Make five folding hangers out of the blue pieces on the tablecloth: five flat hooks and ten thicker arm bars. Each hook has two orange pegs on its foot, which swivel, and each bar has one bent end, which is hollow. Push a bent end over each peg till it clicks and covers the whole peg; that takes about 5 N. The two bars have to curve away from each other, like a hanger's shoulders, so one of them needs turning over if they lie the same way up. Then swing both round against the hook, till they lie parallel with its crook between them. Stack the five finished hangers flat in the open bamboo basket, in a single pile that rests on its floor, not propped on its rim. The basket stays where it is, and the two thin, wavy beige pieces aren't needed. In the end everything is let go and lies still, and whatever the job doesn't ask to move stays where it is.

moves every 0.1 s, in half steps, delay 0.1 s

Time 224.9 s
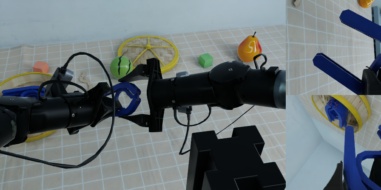C545 R488611357418548531504559419072 L487616358567548556556417505008

R500498500500500502525
R500496500500500502525
R500498500502500500515
L505500497
L504500499
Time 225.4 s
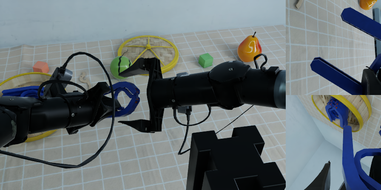C545 R488611357417547531502557418095 L486616358566549557556417506008

hold
hold
R519492493
R538482485
R560476478501498496500
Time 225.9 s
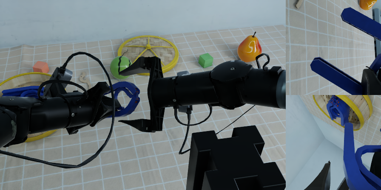C545 R490608356417545532502560420095 L486616358566549557556417506008

R570480476503496492500
R561498483514490484500 L498500500
R546516490524484477500 L496500501
R547530497541474466500 L478506511497504504493
R553536499557466456500 L459512518495508507493
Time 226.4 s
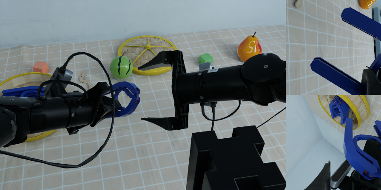C545 R500604353418548532510567426095 L486616358567549556556417506008

R564542501571456444500 L426518536488512516493
R570544504580448437500 L402522549482514524493
R576548505583444431500 L376530559473510532493
R578550503581440429500 L360538561468506542493
R580548505579438427500 L349542563460494551493
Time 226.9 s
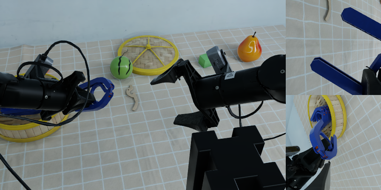C545 R514611354429561535560579484095 L466621369561566543569428512008

R580548505578438424500 L344542562459482557493
R580546505574436424500 L339542564461466563493
R580546507570436421500 L337540565462456567493
R574542507559442428500 L345534563470448566493
R568540506552448433500 L356528558476444565493
